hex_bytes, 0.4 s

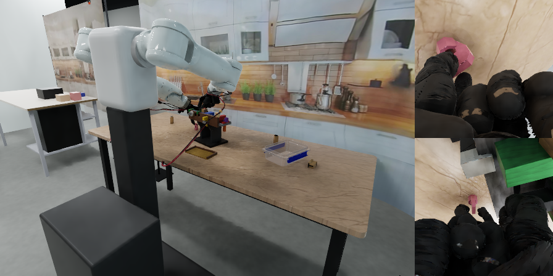R -44 317 1355, -54 82 -19, 3 -21 -98, 0, tips 5 -143 186, -3 -153 184, 6 -121 124, 17 -127 123, 27 -118 106. L -71 445 1504, 2 100 1, 91 -2 41, 16, tips 0 122 194, -8 153 198, 3 115 136, 20 117 137, 34 114 113. Camera 485, 0 34 94, 100 0 0

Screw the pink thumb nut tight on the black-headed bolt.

800800800800800800FFF80080080080080080080080080080080080080080080080180083C7FE7FE810E0781080E7F9800800800800800800800800800800800800
